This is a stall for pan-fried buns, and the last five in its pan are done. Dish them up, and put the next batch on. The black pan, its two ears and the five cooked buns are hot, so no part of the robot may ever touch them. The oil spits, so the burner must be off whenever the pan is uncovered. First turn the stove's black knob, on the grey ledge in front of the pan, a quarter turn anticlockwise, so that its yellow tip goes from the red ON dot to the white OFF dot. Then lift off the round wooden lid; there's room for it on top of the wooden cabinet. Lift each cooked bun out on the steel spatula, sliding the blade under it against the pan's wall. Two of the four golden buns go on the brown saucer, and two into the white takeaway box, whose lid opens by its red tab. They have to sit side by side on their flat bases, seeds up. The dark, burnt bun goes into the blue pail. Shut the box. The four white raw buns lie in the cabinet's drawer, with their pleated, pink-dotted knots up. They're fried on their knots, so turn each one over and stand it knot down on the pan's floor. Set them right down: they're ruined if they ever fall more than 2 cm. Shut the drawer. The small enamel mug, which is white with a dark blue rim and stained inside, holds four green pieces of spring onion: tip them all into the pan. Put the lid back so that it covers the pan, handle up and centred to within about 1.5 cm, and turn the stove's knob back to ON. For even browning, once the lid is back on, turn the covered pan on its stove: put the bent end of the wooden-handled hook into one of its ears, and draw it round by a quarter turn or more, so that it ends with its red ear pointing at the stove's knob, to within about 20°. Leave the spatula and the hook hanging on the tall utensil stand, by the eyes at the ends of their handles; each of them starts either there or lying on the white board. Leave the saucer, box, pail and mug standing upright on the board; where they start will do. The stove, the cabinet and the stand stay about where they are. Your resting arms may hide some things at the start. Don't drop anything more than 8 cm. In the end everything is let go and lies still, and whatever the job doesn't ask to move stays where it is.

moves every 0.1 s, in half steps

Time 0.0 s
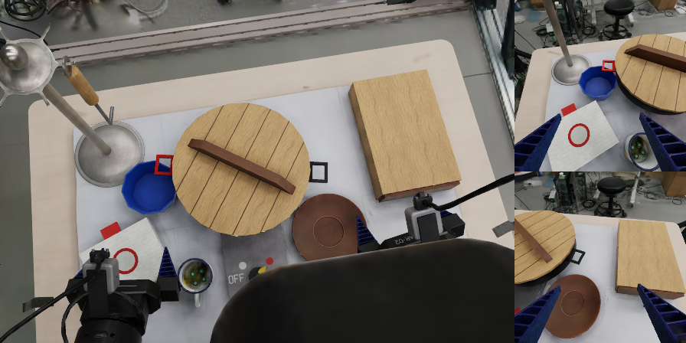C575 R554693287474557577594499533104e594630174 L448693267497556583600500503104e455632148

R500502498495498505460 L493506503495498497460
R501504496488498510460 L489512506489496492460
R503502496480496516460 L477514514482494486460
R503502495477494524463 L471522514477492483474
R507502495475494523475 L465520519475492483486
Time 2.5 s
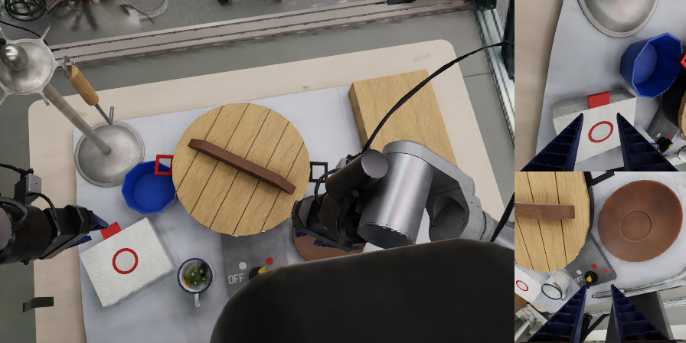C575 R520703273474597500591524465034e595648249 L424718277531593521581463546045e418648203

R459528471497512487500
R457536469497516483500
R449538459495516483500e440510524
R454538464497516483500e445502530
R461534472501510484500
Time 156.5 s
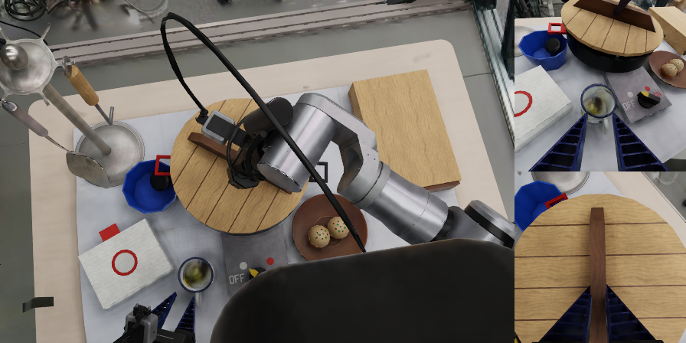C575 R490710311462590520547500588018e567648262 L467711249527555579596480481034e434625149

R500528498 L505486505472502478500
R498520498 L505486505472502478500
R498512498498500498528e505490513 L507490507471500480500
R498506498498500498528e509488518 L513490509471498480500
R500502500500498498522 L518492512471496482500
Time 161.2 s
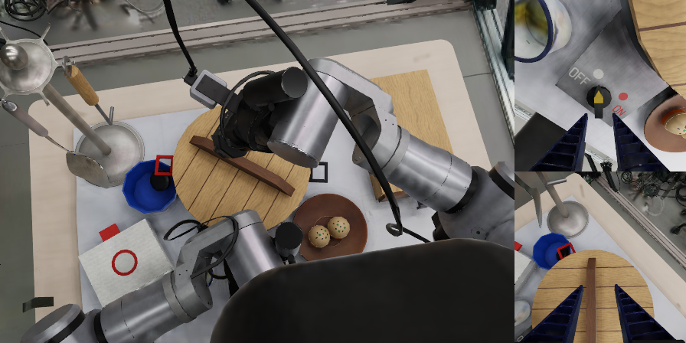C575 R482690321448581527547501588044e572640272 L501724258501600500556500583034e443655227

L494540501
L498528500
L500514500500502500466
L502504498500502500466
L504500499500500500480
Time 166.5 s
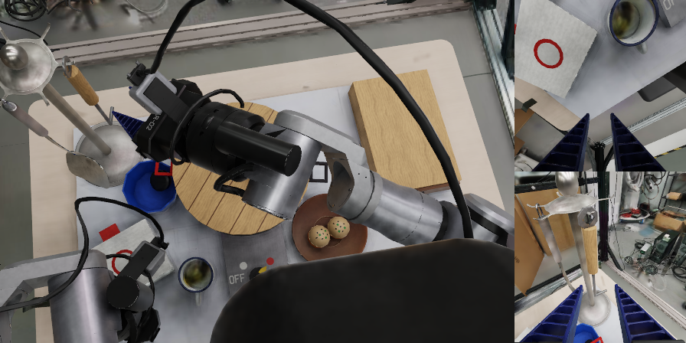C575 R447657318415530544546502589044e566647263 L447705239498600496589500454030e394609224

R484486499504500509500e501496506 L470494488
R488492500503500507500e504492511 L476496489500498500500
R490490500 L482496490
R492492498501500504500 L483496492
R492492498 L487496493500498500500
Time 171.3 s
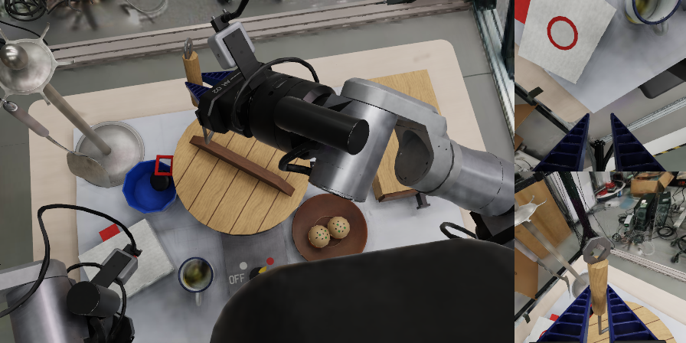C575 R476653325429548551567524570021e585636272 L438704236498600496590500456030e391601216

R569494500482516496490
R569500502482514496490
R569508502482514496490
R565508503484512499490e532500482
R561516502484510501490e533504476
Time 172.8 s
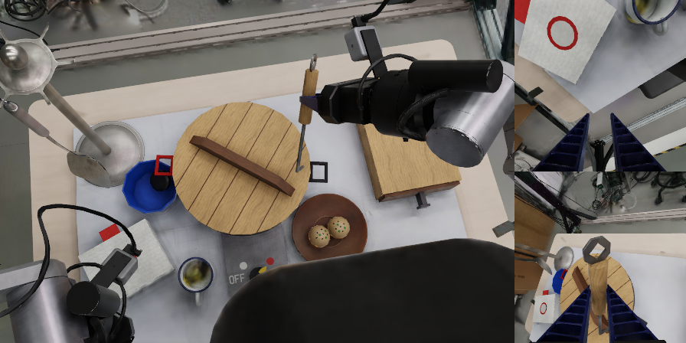C575 R518675328436565542577549541021e610633257 L438704236498600496590500456030e391601216

R529534506493502507490
R539542508491504504490
R527532506493502505490
R523526507493502503490
R519520506495502503490
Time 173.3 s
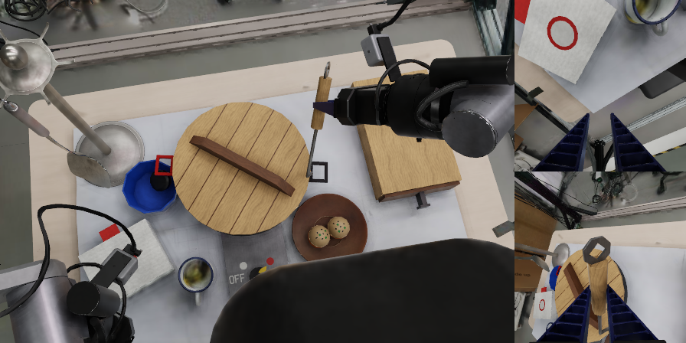C575 R525684330435565538576554537021e612633254 L438704236498600496590500456030e391601216

R515514505
R512512502498502502490
R508508502495500503490
R507506504
R507508506
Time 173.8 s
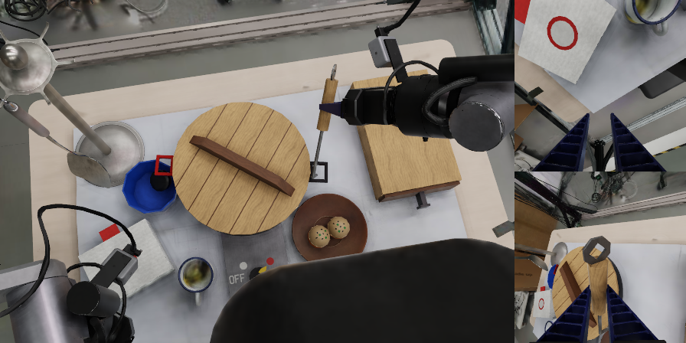C575 R528687330434566537575556535021e612634254 L438704236498600496590500456030e391601216

R505506503500500502490
R504506501
R504502501
hold
hold
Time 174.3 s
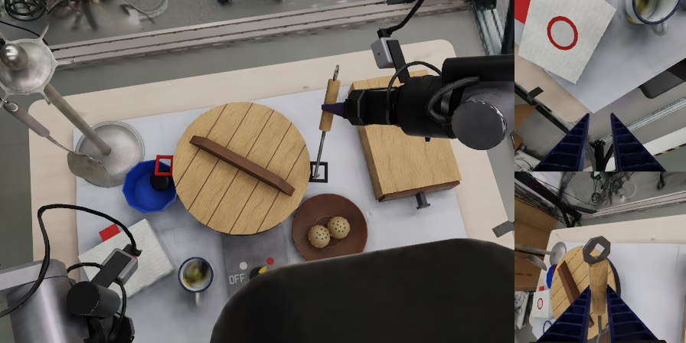C575 R529688330434565536575556535021e612634253 L438704236498600496590500456030e391601216

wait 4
R499506504
R503514507
R507528514
R510536518
R510528533500502500490
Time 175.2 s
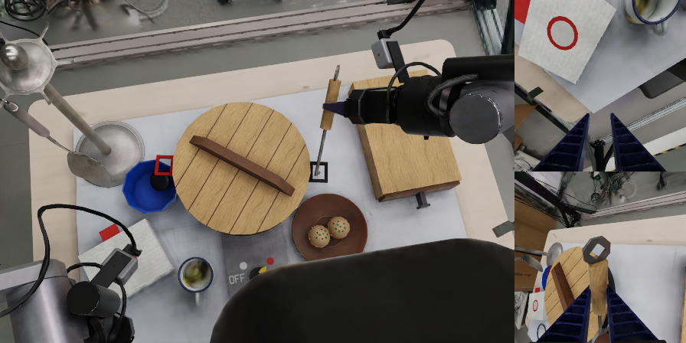C575 R530693334433565536574557536021e609636255 L438704236498600496590500456030e391601216

R510518549502504500490
R503506564504506503490
R499500573503508505490
R490494578503508505490
R484492576503508505490
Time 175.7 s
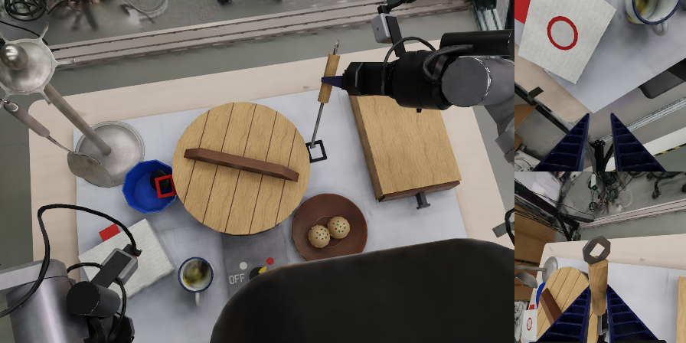C575 R530695349433562541574558533021e600636263 L438704236498600496590500456030e391601216

R475492570505508505490
R470492567505508505490
R461492561505506505490
R454492556505506505490
R447492548505506505490
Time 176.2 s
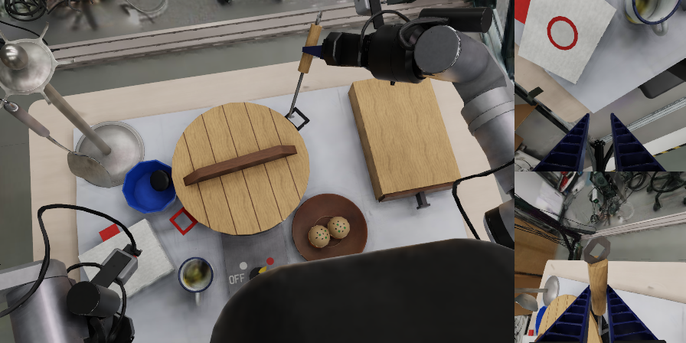C575 R520694364433558547574560531021e587636272 L438704236498600496590500456030e391601216

R443492541505506503490
R438492532505506503490
R434492525505504505490
R429494516505504505490
R427494509505504505490
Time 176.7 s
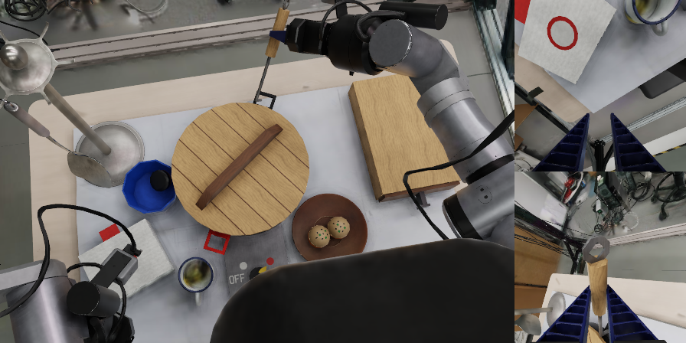C575 R504693370433553552573561531021e574635276 L438704236498600496590500456030e391601216

R427494499505502503490
R426494491507502504490
R440488484505500503490
R453484478504498503490
R472464476
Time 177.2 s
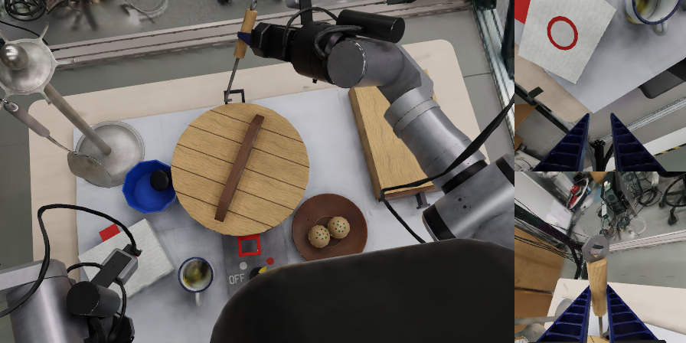C575 R490690368433549555572562532021e569638274 L438704236498600496590500456030e391601216

R480446467504498501490
R460434467516496501490
R440434465526494501490
R420432461534492503490
R416432462536492503490
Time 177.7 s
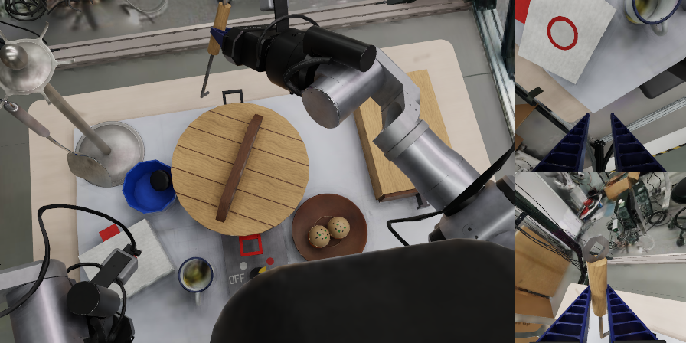C575 R478674360431537562570555546021e572643269 L438704236498600496590500456030e391601216

R419442457535488501490
R428446453533486497490
R443458450528484493490
R448464446524482493490
R465476462518486491490
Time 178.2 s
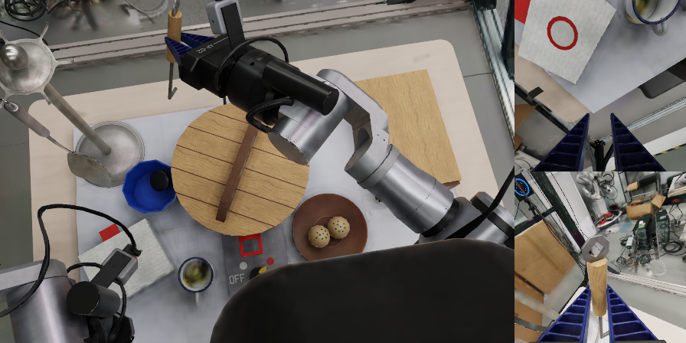C575 R462663349424524560565538566021e567646264 L438704236498600496590500456030e391601216

R466478458518486491490e508492510
R461474451523482488490e510490512
R464478456518484490490
R466478456518486491490
R461474449523482488490
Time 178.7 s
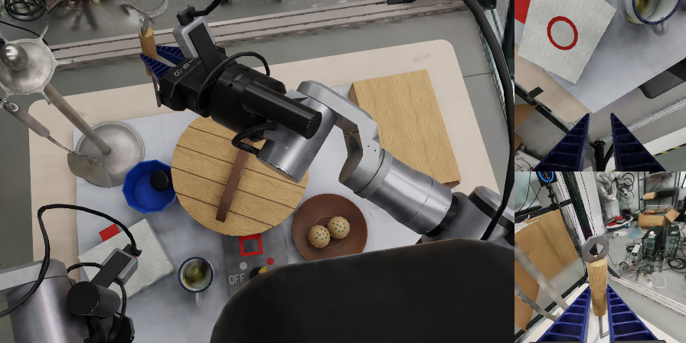C575 R454658338419522554558520579021e568645266 L438704236498600496590500456030e391601216

R464476456518484491490e501486516
R469478463516486491490
R471482463517486489490
R469480461516486491490
R481486474513490495490
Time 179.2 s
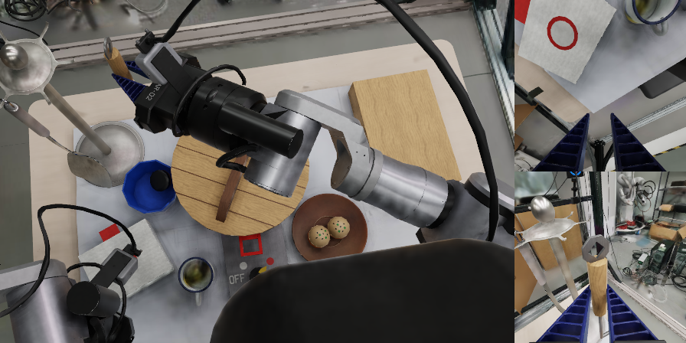C575 R446653328414521546548505587021e567643269 L438704236498600496590500456030e391601216

R481496484509494496490
R480502490505498497490
R479502492
R485504495502498498490e492492509
R487504495e495488513
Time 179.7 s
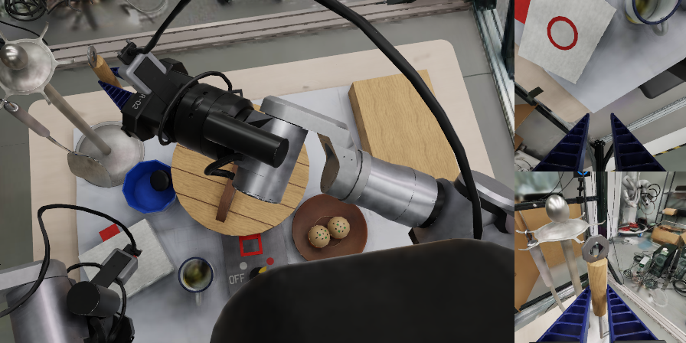C575 R442653325413520545546501589021e564642270 L438704236498600496590500456030e391601216

R489504496
R489504496502498498490
R487502495
R489502496
R494500499
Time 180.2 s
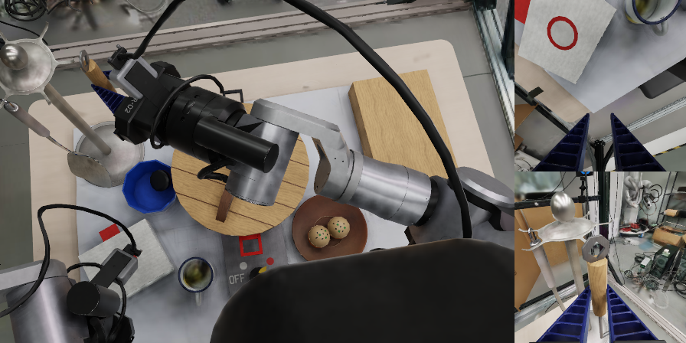C575 R439653324413520544545500589021e562641270 L438704236498600496590500456030e391601216

hold
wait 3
R498500502502498502490
R494500501503498505490
R489502502503500507490
R482500500500498508490
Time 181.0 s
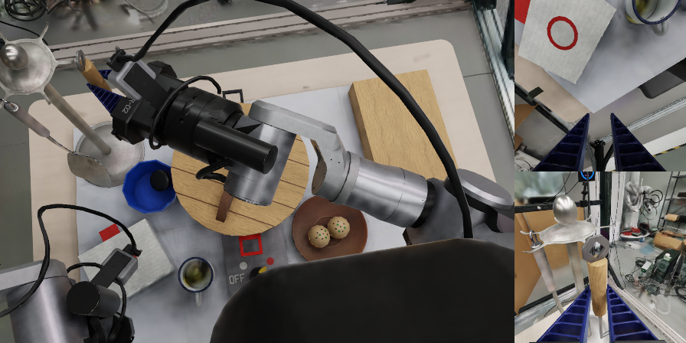C575 R437653325412516544544500590021e561642270 L438704236498600496590500456030e391601216

R482504500
R484506499
R485504495
R486502497
R488504500
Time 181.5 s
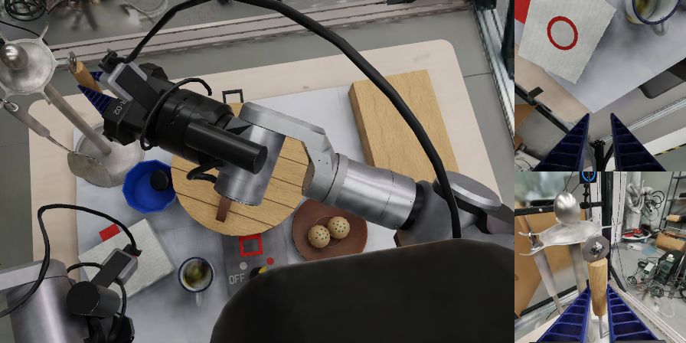C575 R434654324411515543544501590021e558642269 L438704236498600496590500456030e391601216

R490506498
R490508498e494494507
R492506498e496492509
R496502499
hold
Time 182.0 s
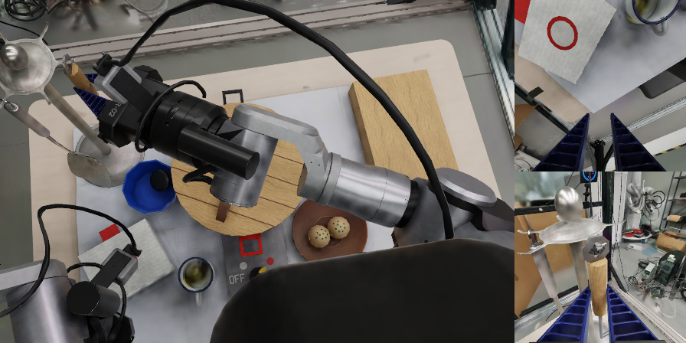C575 R432655324411515543544501590021e557641270 L438704236498600496590500456030e391601216

hold
hold
R500500500500502500524
R500500500500502500524
R500500498500500502520
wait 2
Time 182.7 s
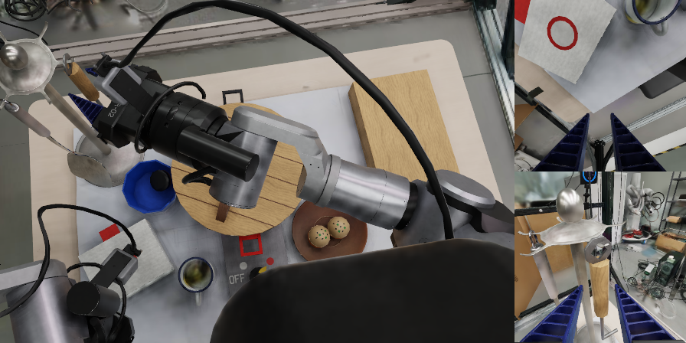C575 R432655324411514543544501590044e557642269 L438704236498600496590500456030e391601216

hold
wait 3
R520498492
R539494481
R555490472
R560486465
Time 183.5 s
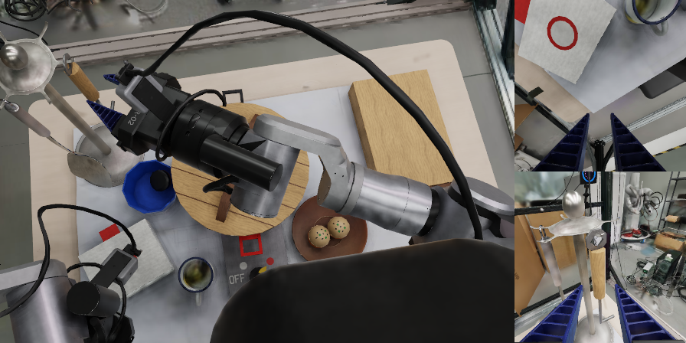C575 R441654320411515544544501590044e565644267 L438704236498600496590500456030e391601216

R565486464
R538490475
R537488477
R553488472500502500500
R564488466
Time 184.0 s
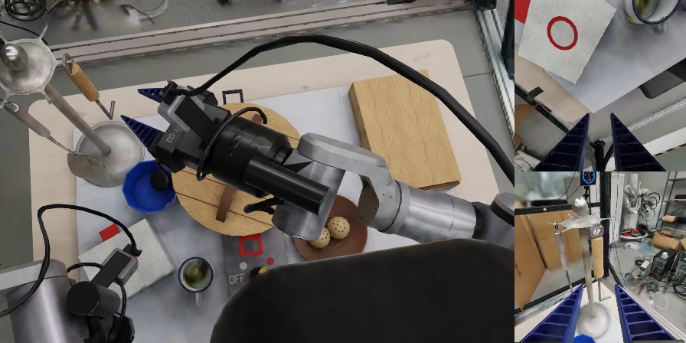C575 R454652314412515545545500589044e579646263 L438704236498600496590500456030e391601216

R536490475
R535490479
R543490478500502500500
R545492479
R535490479
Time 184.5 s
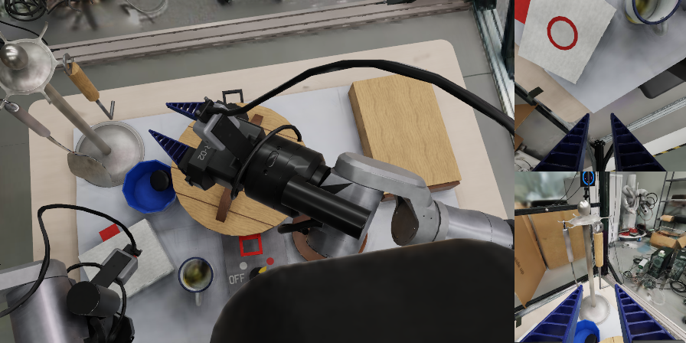C575 R464650308412515545546500589044e589646258 L438704236498600496590500456030e391601216

R530492484
R516496491
R511496494
R514496493
R514496491
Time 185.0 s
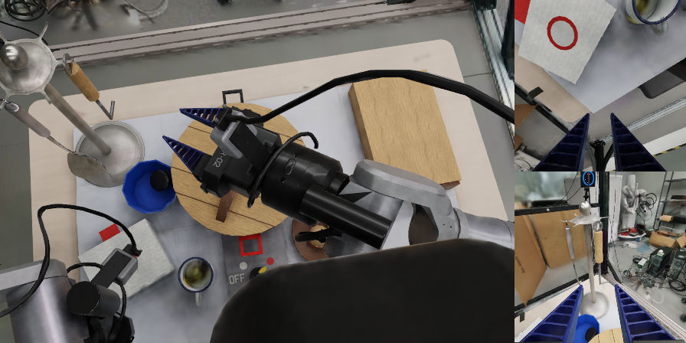C575 R469650306412515545546500589044e594646255 L438704236498600496590500456030e391601216

R512496492
R511496494500502502500
R511496494
R510498492
R509496496
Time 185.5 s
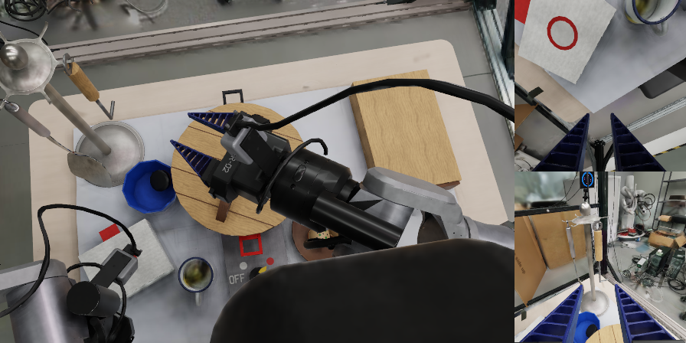C575 R472649304413515546547501588044e596646253 L438704236498600496590500456030e391601216

R505498497
hold
hold
hold
hold
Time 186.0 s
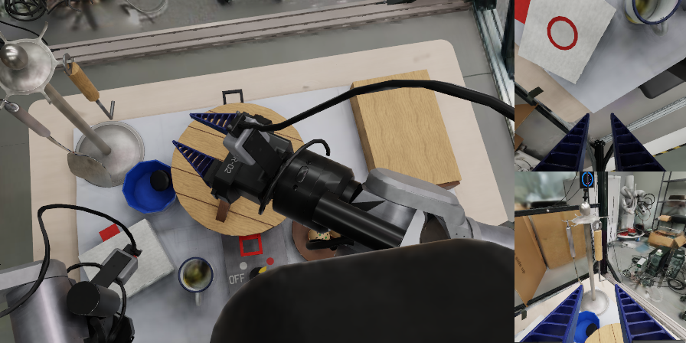C575 R472649304413515546547501588044e597646253 L438704236498600496590500456030e391601216

hold
hold
hold
hold
hold
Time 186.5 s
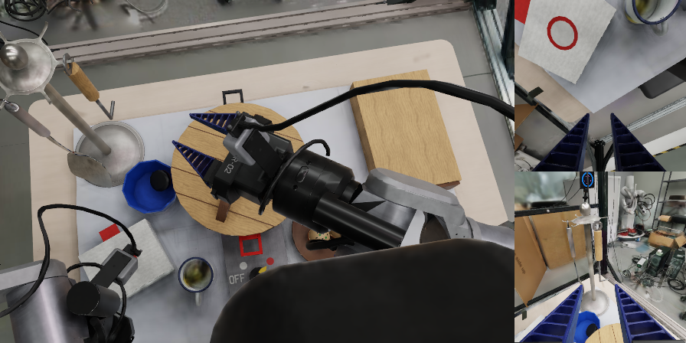C575 R472649304412514546547501588044e597646253 L438704236498600496590500456030e391601216

hold
hold
hold
hold
hold
